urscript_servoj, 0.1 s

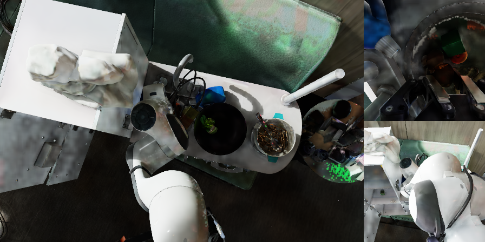R joints -37 34 18 -111 -43 154 -20, 631 -231 -1, 20 -22 -95, -52 80 -29, 43. Camera 406 -201 1051, 16 -6 -99, -33 -95 0
servoj([-0.6437, 0.5897, 0.3069, -1.9459, -0.7528, 2.6929, -0.3539])
rq_move(130)

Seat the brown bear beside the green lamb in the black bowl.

servoj([-0.7706, 0.3867, 0.4390, -2.0406, -0.5718, 2.5614, -0.5901])
rq_move(246)
